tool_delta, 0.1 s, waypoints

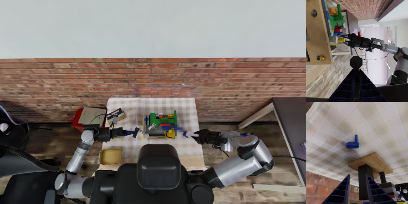R 307 1159 299, -41 86 29, -58 0 -82, 30. L -110 975 273, 97 15 18, 17 -98 -8, 10. Camera 1296, 0 89 45, 100 0 0

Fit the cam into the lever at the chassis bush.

R505498507500499500501 L500500500500500500490
